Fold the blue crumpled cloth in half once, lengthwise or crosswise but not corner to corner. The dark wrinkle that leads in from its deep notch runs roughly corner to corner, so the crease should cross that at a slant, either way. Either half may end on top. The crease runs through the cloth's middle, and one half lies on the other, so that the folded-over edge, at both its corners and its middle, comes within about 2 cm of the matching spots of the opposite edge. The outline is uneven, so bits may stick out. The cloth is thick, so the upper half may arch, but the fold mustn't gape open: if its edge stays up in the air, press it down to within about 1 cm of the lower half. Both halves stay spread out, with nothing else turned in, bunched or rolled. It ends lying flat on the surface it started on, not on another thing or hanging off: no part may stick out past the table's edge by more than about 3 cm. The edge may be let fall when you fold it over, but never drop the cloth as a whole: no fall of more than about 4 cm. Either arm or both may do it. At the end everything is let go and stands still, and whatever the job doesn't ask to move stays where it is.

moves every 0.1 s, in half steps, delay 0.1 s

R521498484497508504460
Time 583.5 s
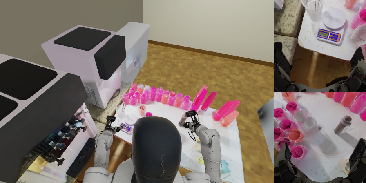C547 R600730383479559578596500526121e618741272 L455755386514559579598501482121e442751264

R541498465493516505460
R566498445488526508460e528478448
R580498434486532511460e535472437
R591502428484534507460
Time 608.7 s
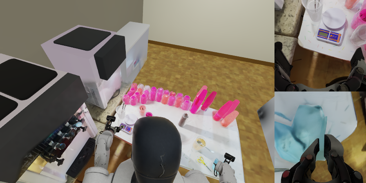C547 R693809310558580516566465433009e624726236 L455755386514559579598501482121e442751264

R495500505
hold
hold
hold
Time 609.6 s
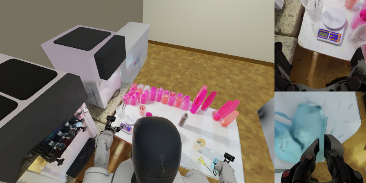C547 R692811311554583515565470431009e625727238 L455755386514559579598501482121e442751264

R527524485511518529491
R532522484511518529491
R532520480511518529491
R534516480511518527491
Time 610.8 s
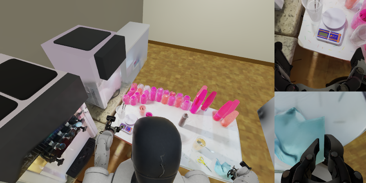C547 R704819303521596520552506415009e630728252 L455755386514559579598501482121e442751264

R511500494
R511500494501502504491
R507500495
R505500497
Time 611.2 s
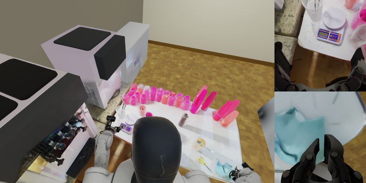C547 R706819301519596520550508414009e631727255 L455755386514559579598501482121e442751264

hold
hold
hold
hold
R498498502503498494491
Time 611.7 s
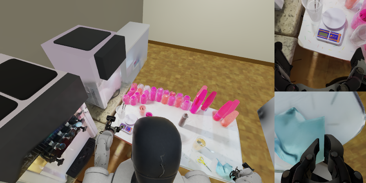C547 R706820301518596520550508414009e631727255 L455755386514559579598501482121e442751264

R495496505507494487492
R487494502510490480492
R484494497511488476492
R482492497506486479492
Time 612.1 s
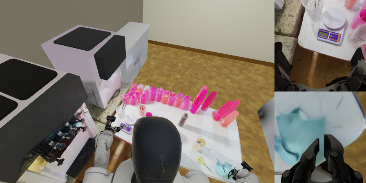C547 R706818304528592527555508417008e628728248 L455755386514559579598501482121e442751264

R482488499502484480491
R483482505499484482492
R483482505497484483492
R484482507495488485492
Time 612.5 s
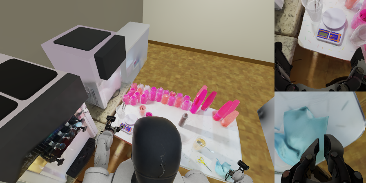C547 R703814305537587532565501424008e624728239 L455755386514559579598501482121e442751264

R484484507494490489492
R482484509494490489492
R482486509492492488492
R487494506495494493492
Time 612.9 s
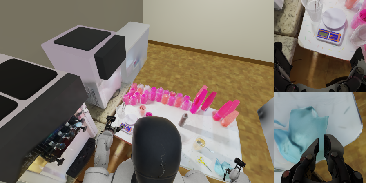C547 R700811307543584532570491429008e623727235 L455755386514559579598501482121e442751264

R492498500
R499502496
R499502496
hold
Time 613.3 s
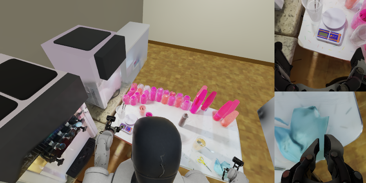C547 R699810308544584532571489430008e623726234 L455755386514559579598501482121e442751264

hold
hold
hold
hold
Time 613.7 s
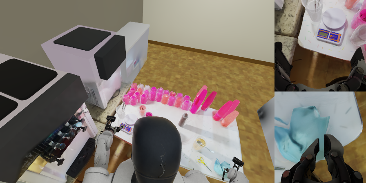C547 R699810308544584532571489430008e622726234 L455755386514559579598501482121e442751264

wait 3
R498494502
R495490503
R493486505496500499492
R491484506
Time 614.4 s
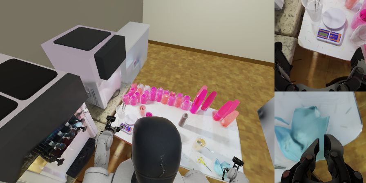C547 R698809308544584531571489430008e622726233 L455755386514559579598501482121e442751264

R489482512496500497492
R489482512497500495492
R485486515497498495492
R483490515497498495492
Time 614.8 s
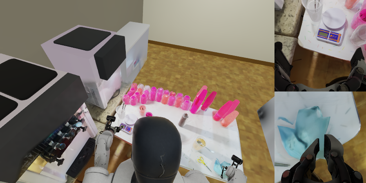C547 R696806310546584529570485430008e623725233 L455755386514559579598501482121e442751264

R483494513497498495492
R486498511496498497492
R486500509496500497492
R488500512496500497492
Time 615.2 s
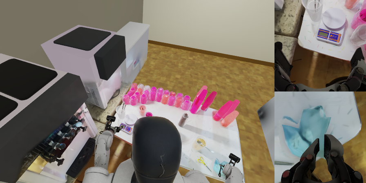C547 R694805311549583527570482431008e623725233 L455755386514559579598501482121e442751264

R487500514496498497492
R489498514
R491498513498498498492
R497500507
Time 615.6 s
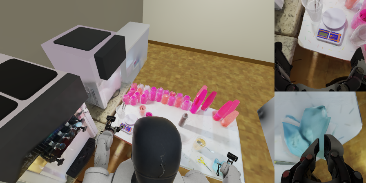C547 R692805313550583526570479432008e623725233 L455755386514559579598501482121e442751264

R497500506
R499498504
R499498504
hold
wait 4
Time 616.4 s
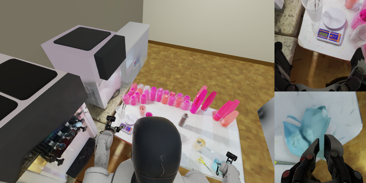C547 R691805314550582526570478432008e623725234 L455755386514559579598501482121e442751264

R497502506
R494502511
R489504516
R484504517
R482506519501496504492
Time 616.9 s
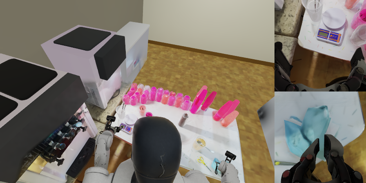C547 R690805316551582525570478432008e623726235 L455755386514559579598501482121e442751264

R482506521503494507492
R484508519503492505492
R483512515503492505492
R491508506501496504492
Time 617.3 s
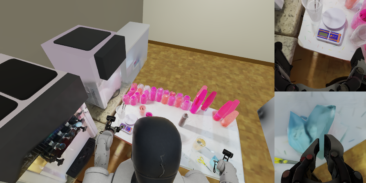C547 R686806320547584529574482435008e624726236 L455755386514559579598501482121e442751264

R493508505499496504492
R491510506499494504492
R490510508499494504492
R495506505
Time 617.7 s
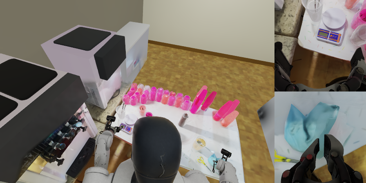C547 R684808322543585531577484438008e624727236 L455755386514559579598501482121e442751264

R497504506
R495508505502498502492
R493510505502496502492
R493510505500496502492
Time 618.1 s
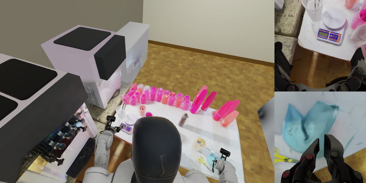C547 R683809323542585532578485439008e624727237 L455755386514559579598501482121e442751264

R496506501
hold
hold
hold
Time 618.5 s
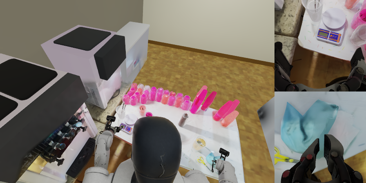C547 R682810324541585533579485441008e624727237 L455755386514559579598501482121e442751264

R510496492
R517490485
R529480475498504498492
R535476468
R539476467499506496492
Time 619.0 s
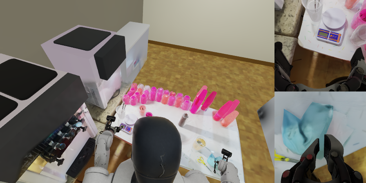C547 R686807321541585532578485440008e625726236 L455755386514559579598501482121e442751264

R539476467497508493492
R539480465497508493492
R539482465497508493492
R542484463497508493492
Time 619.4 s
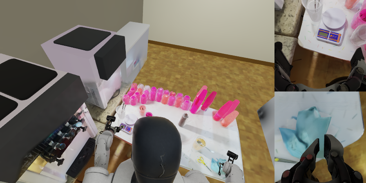C547 R693803315546584529575481436008e625723234 L455755386514559579598501482121e442751264

R542488463497508495492
R539492465499506496492
R534496470499504496492
R527498475499504496492
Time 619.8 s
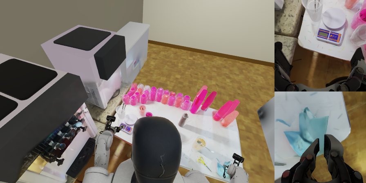C547 R700801309550583526572478434008e625722233 L455755386514559579598501482121e442751264

R516500483
R515498487
R515500487498502498492
R515500485
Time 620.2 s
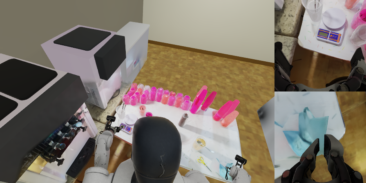C547 R704801306551582525570477433008e625722233 L455755386514559579598501482121e442751264

R512498488
R512498488498502500492
R512498488
R512500490500502498492
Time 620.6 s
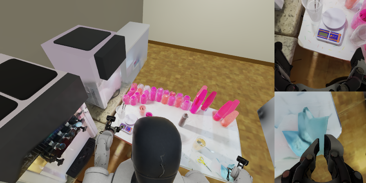C547 R706800304552582524569476432008e626721233 L455755386514559579598501482121e442751264

R510500492
R505500495
R501500496
hold
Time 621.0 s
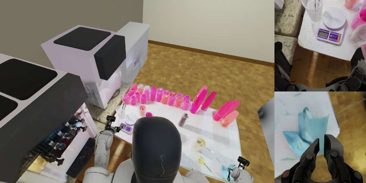C547 R707800303553582524569476432008e626721233 L455755386514559579598501482121e442751264

hold
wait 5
R496498501497496495492
R491496504493492493492
R484498509490488490492
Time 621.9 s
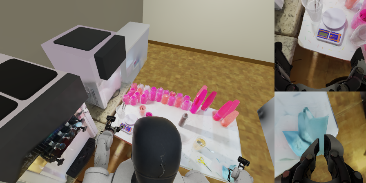C547 R707800303554581523569473433008e626721232 L455755386514559579598501482121e442751264

R480498510489484486492
R477498514489490486492
R477500512491498486492
R476502518491502486492
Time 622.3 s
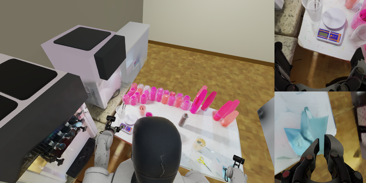C547 R704799304561576521569461440008e626720231 L455755386514559579598501482121e442751264

R476504520490502488492
R479504522492500490492
R484504519496500491492
R485504515497500493492
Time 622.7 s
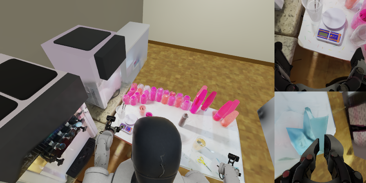C547 R701799307568572515564451441008e627720233 L455755386514559579598501482121e442751264

R490504510
R492502511496500497492
R492502511495500495492
R489504512495498493492
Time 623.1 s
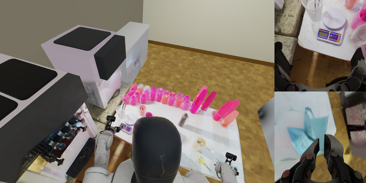C547 R699800308571570513562448442008e627721235 L455755386514559579598501482121e442751264

R490504510497500493492
R492502509
R497500507
R499498506
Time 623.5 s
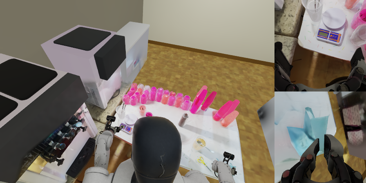C547 R698801309573567511560444443008e628721237 L455755386514559579598501482121e442751264

R499500504
hold
hold
hold
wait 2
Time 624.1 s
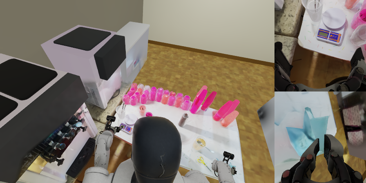C547 R697801309573567512560444443008e628721237 L455755386514559579598501482121e442751264

hold
R498506502500498502492
R495510503497498504492
R493516507495496503492
R490520510495496503492
R488522508495496503492
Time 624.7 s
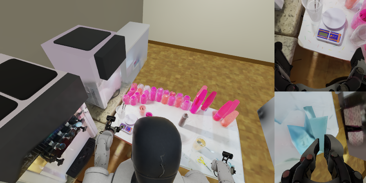C547 R696803310572569511562444445008e629722238 L455755386514559579598501482121e442751264

R491518506495498503492
R493514505495498503492
R497508504
R497508504
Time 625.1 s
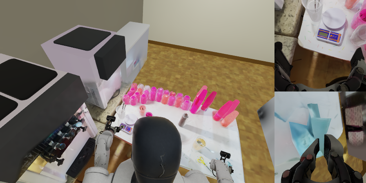C547 R695806312570571511564444448008e629722240 L455755386514559579598501482121e442751264

R496512501498500502492
R493512503495500503492
R493514503
R497508504
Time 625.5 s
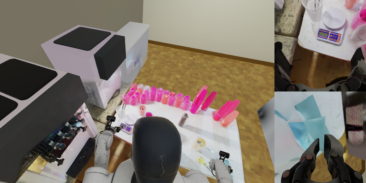C547 R694808312569572509565444449008e629723242 L455755386514559579598501482121e442751264

hold
hold
hold
hold
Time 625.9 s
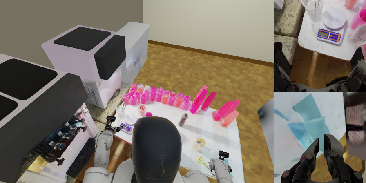C547 R694808312569572509565444449008e629723242 L455755386514559579598501482121e442751264

R504502501
R508502502500504502492
R510502500500508502492
R512502502500508500492
R512502502500508500492
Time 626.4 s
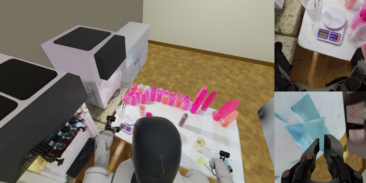C547 R695809312569572507564444447008e630724244 L455755386514559579598501482121e442751264

R510504502500508500492
R509506504500508500492
R508506502500506500492
R507506503500506500492
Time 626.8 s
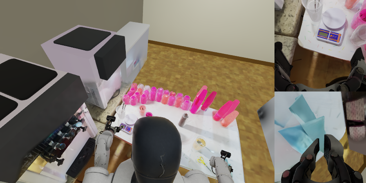C547 R697810313569572503561444444008e630726247 L455755386514559579598501482121e442751264

R508510502500506500492
R506510503500506500492
R504510501500506500492
R504512503500506500492
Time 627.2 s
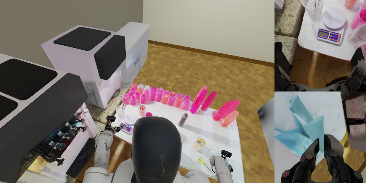C547 R699811313569572500559444442008e629727250 L455755386514559579598501482121e442751264

R502512500500506500492
R500510500
R496506499
R496504497
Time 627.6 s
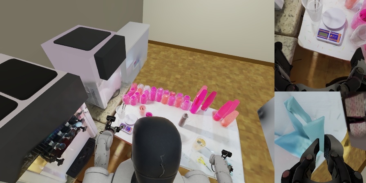C547 R700812314570572499557444440008e629729252 L455755386514559579598501482121e442751264

R496504497
R496504497
R496504497
R496504497
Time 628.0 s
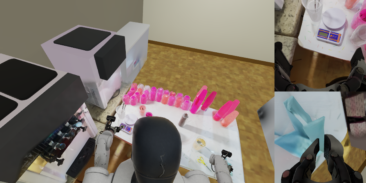C547 R700813314570572499557444440008e629729252 L455755386514559579598501482121e442751264

hold
R500500500
hold
hold
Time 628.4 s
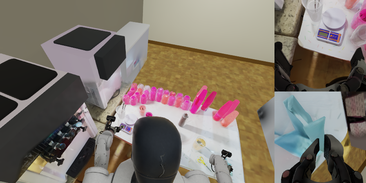C547 R699813314570572498557444440008e629729252 L455755386514559579598501482121e442751264

hold
hold
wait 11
R502488500503504507492
R502478498504506513492
